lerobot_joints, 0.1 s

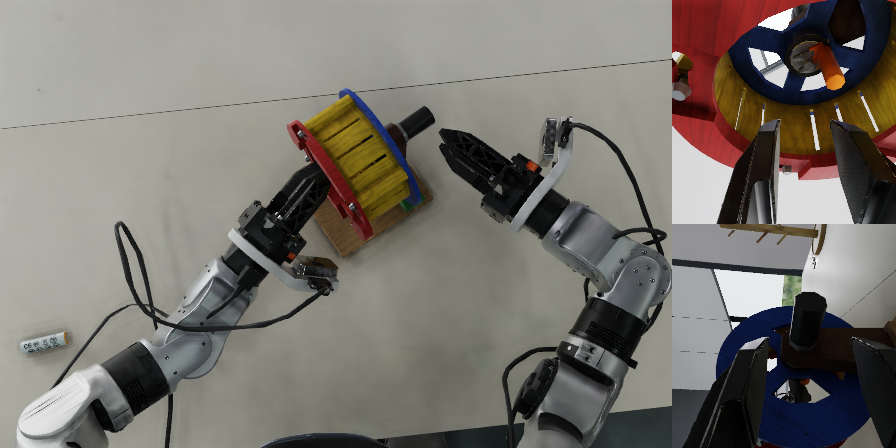R joints -39 -25 -37 32 92 81 -5, 375 -138 126, 68 73 -6, 5 -13 -99, 44. L joints -42 41 -66 1 67 26 20, 351 -7 124, 71 -67 21, 48 25 -84, 27. Camera 87 -5 919, 26 -2 -97, -6 -100 0
{"right_j1.pos": -39.0, "right_j2.pos": -25.3, "right_j3.pos": -37.1, "right_j4.pos": 31.7, "right_j5.pos": 91.9, "right_j6.pos": 81.3, "right_j7.pos": -4.9, "right_grip.pos": 53, "left_j1.pos": -42.1, "left_j2.pos": 40.7, "left_j3.pos": -66.0, "left_j4.pos": 0.5, "left_j5.pos": 66.6, "left_j6.pos": 26.0, "left_j7.pos": 20.3, "left_grip.pos": 34}

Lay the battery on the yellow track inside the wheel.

{"right_j1.pos": -39.7, "right_j2.pos": -31.4, "right_j3.pos": -32.3, "right_j4.pos": 24.0, "right_j5.pos": 86.2, "right_j6.pos": 83.8, "right_j7.pos": -2.8, "right_grip.pos": 54, "left_j1.pos": -35.1, "left_j2.pos": 50.9, "left_j3.pos": -65.0, "left_j4.pos": -13.5, "left_j5.pos": 65.7, "left_j6.pos": 28.9, "left_j7.pos": 16.1, "left_grip.pos": 35}
